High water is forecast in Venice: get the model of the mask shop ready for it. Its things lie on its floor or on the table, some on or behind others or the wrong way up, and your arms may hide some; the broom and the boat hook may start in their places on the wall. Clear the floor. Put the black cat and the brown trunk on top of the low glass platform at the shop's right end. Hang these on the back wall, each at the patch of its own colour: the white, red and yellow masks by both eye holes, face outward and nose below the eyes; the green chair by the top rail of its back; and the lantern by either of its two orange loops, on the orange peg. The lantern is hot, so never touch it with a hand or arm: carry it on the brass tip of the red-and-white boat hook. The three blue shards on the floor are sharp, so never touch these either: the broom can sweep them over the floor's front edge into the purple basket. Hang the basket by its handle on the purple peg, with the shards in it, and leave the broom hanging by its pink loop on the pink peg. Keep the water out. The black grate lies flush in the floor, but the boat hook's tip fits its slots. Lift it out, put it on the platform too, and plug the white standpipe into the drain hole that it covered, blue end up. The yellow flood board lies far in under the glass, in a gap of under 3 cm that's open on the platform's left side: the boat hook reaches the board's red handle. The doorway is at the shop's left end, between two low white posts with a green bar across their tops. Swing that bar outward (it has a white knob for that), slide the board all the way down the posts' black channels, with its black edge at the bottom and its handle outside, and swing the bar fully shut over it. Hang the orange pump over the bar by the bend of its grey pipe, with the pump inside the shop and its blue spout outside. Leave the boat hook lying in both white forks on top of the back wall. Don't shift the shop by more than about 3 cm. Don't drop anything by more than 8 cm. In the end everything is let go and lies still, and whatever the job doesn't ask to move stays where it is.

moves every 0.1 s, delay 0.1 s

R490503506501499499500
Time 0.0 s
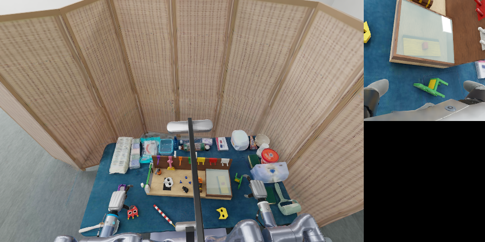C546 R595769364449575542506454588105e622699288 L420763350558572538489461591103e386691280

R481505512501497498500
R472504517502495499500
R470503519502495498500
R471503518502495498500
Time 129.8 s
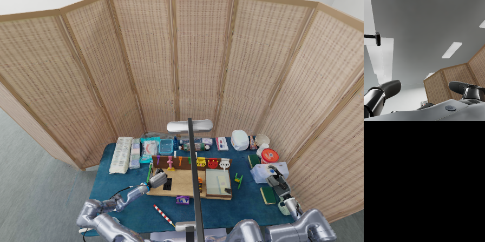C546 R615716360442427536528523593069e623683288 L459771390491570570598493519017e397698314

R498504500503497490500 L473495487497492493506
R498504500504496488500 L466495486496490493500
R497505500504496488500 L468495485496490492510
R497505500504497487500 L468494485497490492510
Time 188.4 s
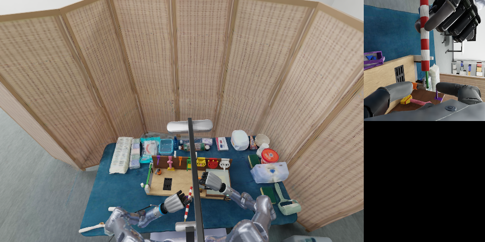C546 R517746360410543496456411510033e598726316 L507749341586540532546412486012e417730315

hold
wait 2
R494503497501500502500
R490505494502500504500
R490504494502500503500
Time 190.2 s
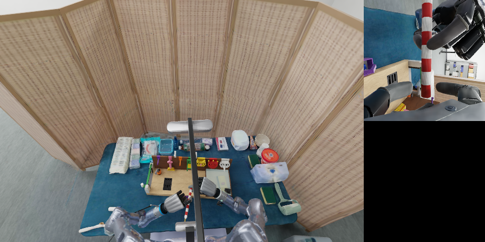C546 R509749354408538497462408506033e590733315 L507749341586540532546412486012e417730315

R501500500500501500470
R500501501500500500493
R500501501500500500493
R500500501500500499493
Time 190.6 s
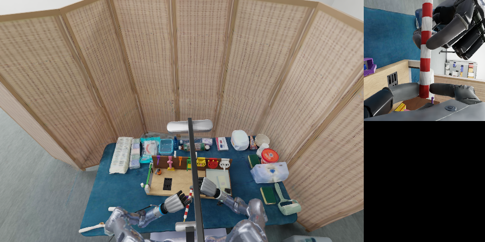C546 R509749354407538497462408506012e590733315 L507749341586540531546412486012e417730315

hold
hold
hold
hold
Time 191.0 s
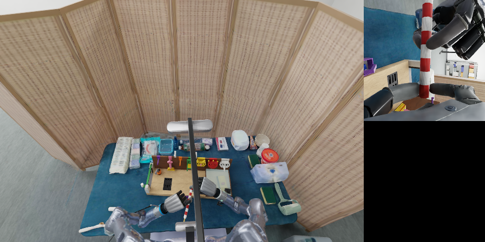C546 R509749354408538497462408506012e590733315 L507749341586540531546412486012e417730315

L500500500500500500516
L500500500500500500516
L500500500500500500511
hold
hold
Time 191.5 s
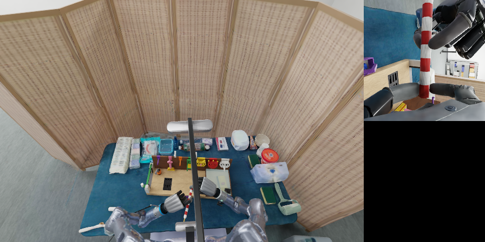C546 R509749355408539497461408506012e590733315 L507749341586540531546412486017e417730315

hold
L494499492
L487496485
L483495480499499500500
L482495481498497501500
R505499501503501499493 L475497486495493502500
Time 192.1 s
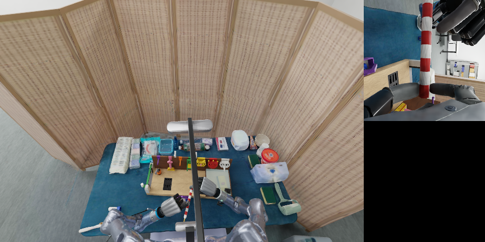C546 R509749355408539497461408506012e590733315 L502747335585540534546412487017e412728312

R510499503506502497493 L467498492493489504500
R508500502504501497493 L478499496495493503500
R507499502505501496493 L479500501495494502500
R508498503508502494493 L471501505494491503500
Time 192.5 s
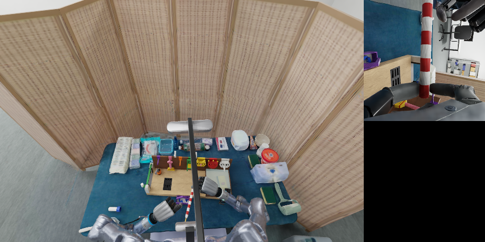C546 R512749355409542501458409501012e592731316 L492746333579545540550413499017e402723305

R510498503509502494493 L467501506494490503500
R509498503509502494493 L467501507494490503507
R508497503510503494493 L466502509494490503507
R508497503509503494493 L465501510494490503505
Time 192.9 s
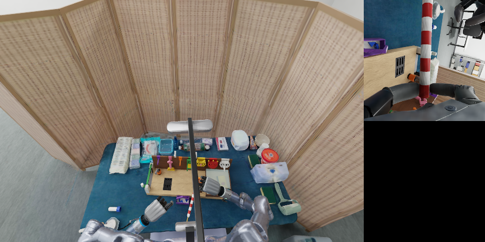C546 R515748357413549511450414490012e596727317 L478747335571552547553416513020e396717298

R505498501505501496493 L479501506496494502500
R504498502506501496493 L479501505496494502512
R505497503509503494493 L472501508495491502511
R506495503509503494493 L465501510494490503506
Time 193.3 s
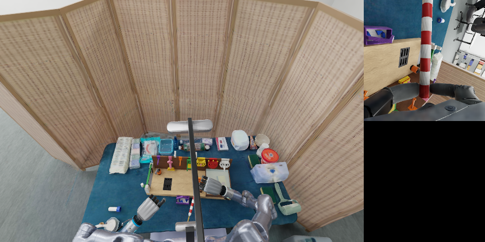C546 R517747358417553519444419482012e599724317 L467747338564557551553419525027e392712294

R504497501505501497493 L479501505496494502500
R503497502506502496493 L479501506497494502514
R504496502509503494493 L472501508495492502514
R505495503509503494493 L465501510494490503509
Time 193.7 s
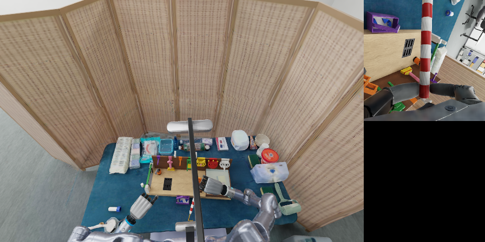C546 R519746359422556528438426475012e603720317 L456748341556563554552422536036e389707290

R503497502505502497493 L479501505496494502505
R502496502506502496493 L479501505496493502515
R502495502509503494493 L472501508494491503514
R503493502510503494493 L466502510493490503508
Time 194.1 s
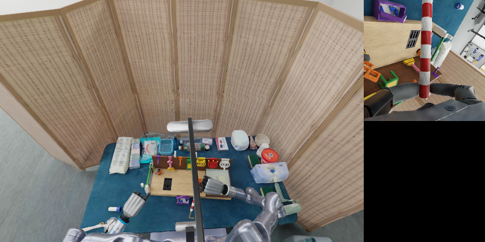C546 R520744360427557538432433469012e606715316 L445748344547568556549427547048e387701287

R502496501505502497493 L480501505496494502500
R502496502505502497493 L480501504496494502512
R502494503509504495493 L472502507494491503512
R502492503510504494493 L466502509494490504507
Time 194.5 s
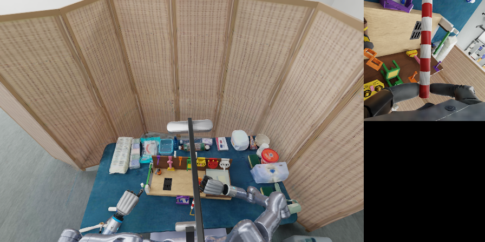C546 R521743361431556545428440466012e608712315 L436748346541572556546431556055e386696286

R501492502509504494493 L467502508493490503507
R500492503510504494493 L466502508493489503507
R500492503509504494493 L468501507493490503505
R500492503509505494493 L468501507493490503500
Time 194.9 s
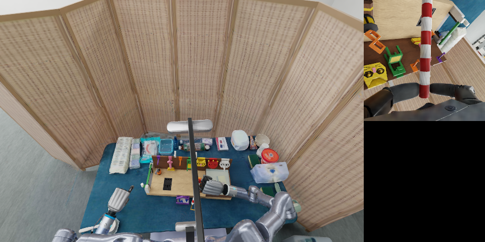C546 R521739362440553559421453462012e612706313 L419749350527580554538440570062e386687284

R500491502510505494493 L467501507493490503500
R499492502509504494493 L470501507494491503500
R499490503510505493493 L469501507494491504500
R499489503511506493493 L470501507494491503500
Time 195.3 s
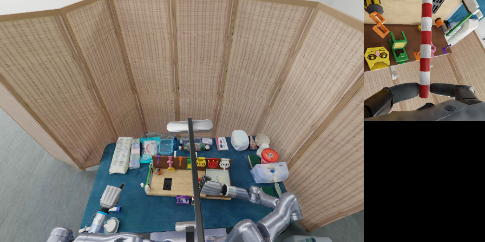C546 R521735363449548571414466461012e615702310 L405749353516586549529449581062e387679284

R499492502508504495493 L477500506495493502500
R498492503509505494493 L483500505496495502500
R497490504511506493493 L484500504497496501500
R497491503508505495493 L488500503498497501500
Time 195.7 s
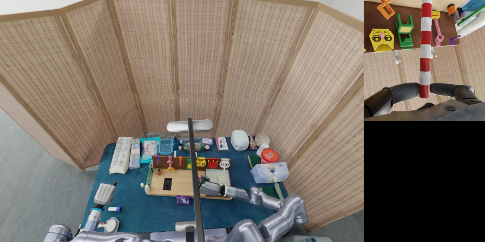C546 R520731364458540582409480464012e617698307 L395749355509589544522455586062e388674285

R499492504508505494493 L494500502
R499491504509505494493
R498492504508505495493
R499496502504503497493
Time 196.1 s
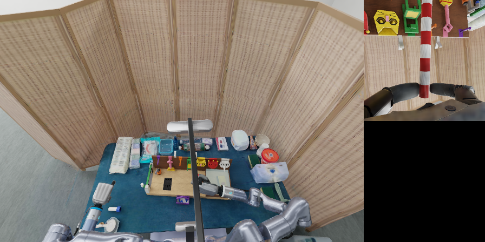C546 R519727366467532589406492468012e619697304 L393749355507590543521456587062e388673285

R500496503504503497493
R501494505507505496493
R500495504506504496493
R501497504505504497493
